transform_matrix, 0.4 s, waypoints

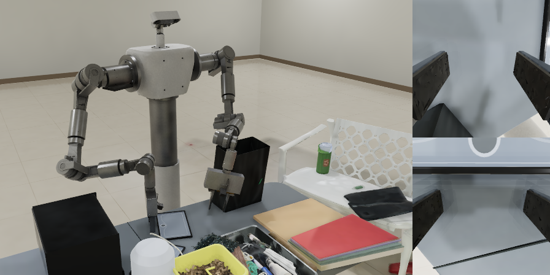R 306 -305 20, 0 0 -100, 86 -51 0, 77. L 466 -55 79, -8 -24 -97, -59 -77 24, 59. Camera 1660 -1196 1020, -70 63 -34, 67 74 0
right matrix: 0.509 0.861 -0.001 0.306 0.861 -0.509 -0.004 -0.305 -0.004 0.001 -1.000 0.020; gripper: 0.077
left matrix: 0.803 -0.591 -0.080 0.466 -0.590 -0.769 -0.244 -0.055 0.083 0.243 -0.966 0.079; gripper: 0.059

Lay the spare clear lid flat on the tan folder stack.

right matrix: 0.611 0.792 -0.008 0.352 0.792 -0.611 -0.001 -0.221 -0.005 -0.006 -1.000 0.016
left matrix: 0.805 -0.589 -0.078 0.468 -0.588 -0.771 -0.244 -0.054 0.083 0.242 -0.967 0.080; gripper: 0.060
